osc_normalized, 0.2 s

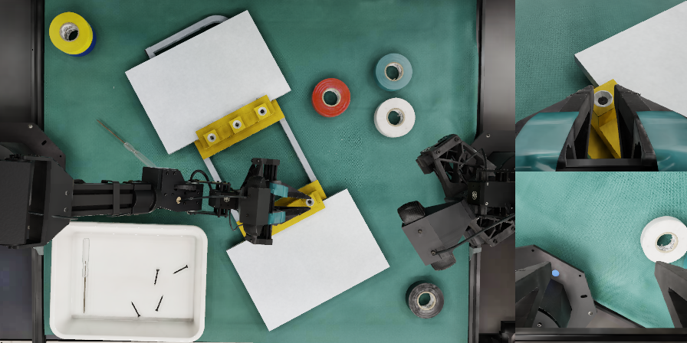R 1 -267 220, -1 6 -100, 83 56 2, 70. L -40 -82 65, -7 -94 -34, -100 7 0, 14. Camera 33 20 884, -2 -2 -100, 2 -100 2

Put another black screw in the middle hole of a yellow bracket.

[0.000, 0.000, 0.000, 0.000, 0.000, 0.000, -0.99, -0.009, 0.063, 0.076, 0.017, 0.022, 0.007, 0.59]
